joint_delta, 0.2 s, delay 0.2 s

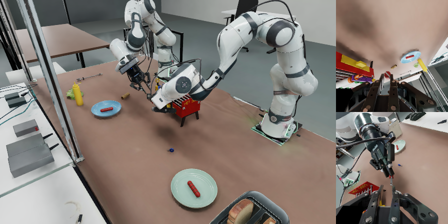R joints -8 34 49 -104 39 145 -57, 535 -8 243, -10 78 -62, 82 -29 -50, 24. L joints -20 26 -8 -105 -68 127 -43, 546 65 220, -12 -79 -60, 91 -33 26, 15. Camera 1126 908 806, -53 -65 -55, -78 63 0

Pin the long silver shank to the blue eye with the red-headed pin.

R533541487535484521506499 L502494501494501498501485
